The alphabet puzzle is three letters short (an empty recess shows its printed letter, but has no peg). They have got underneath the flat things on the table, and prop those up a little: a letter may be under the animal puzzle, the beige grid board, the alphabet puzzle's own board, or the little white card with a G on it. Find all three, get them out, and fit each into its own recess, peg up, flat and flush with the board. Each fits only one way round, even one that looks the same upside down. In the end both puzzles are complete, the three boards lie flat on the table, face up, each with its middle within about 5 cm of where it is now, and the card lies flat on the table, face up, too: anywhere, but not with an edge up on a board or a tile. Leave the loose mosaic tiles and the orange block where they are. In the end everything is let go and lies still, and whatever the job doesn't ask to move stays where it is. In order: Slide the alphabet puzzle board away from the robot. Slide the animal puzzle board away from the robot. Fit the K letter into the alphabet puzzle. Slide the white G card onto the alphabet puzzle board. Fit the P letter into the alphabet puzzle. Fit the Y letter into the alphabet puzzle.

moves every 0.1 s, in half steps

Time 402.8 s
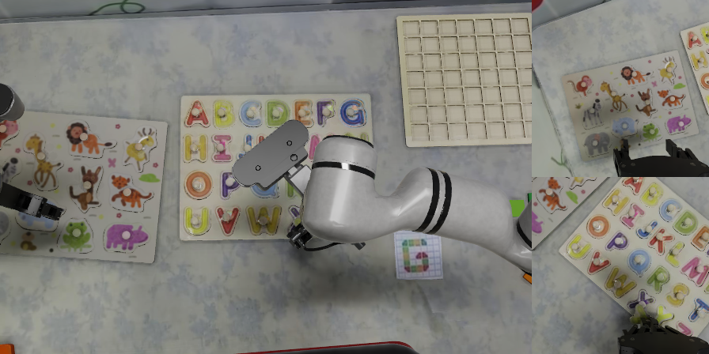C578 R515706275500600500581500559010e566632265 L421687281501600500595499470063e394611236

R495498498501584502500
R498500496500594500500e492518486
R498500494498594501500e490514487
R498500496498592501500
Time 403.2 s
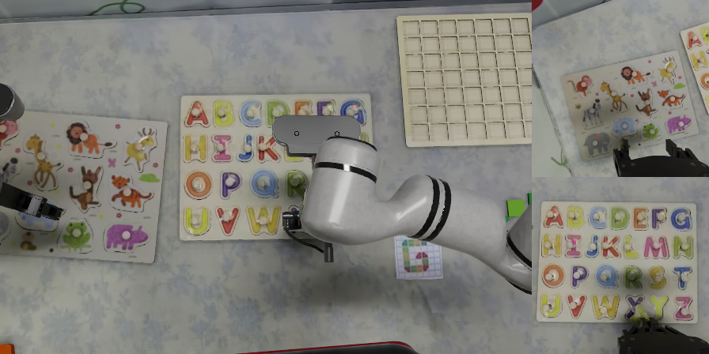C578 R515706275500600501600500492010e564636262 L421687281501600500595499470063e394611236

R498502496500594500500
R496502495500594500500
R496500495498594501500e490512487
R498500494498594501500e494508491
